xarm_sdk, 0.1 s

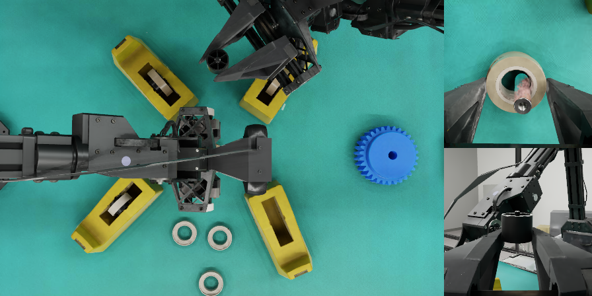R 108 18 243, -54 75 39, 81 59 0, 22. L -3 34 32, 0 -25 -97, -100 0 0, 48. Camera -1 13 722, 2 0 -100, 1 -100 0
right.set_servo_cartesian([108.0, 18.0, 243.2, 0.1, -67.2, -54.0])
right.set_gripper_position(287)
left.set_servo_cartesian([-3.0, 33.8, 31.8, 179.8, -14.3, -89.8])
left.set_gripper_position(618)

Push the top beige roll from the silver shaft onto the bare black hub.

right.set_servo_cartesian([107.9, 18.0, 243.2, 0.2, -67.3, -54.2])
right.set_gripper_position(0)
left.set_servo_cartesian([-7.1, 30.8, 51.4, 179.8, -15.4, -89.8])
left.set_gripper_position(39)
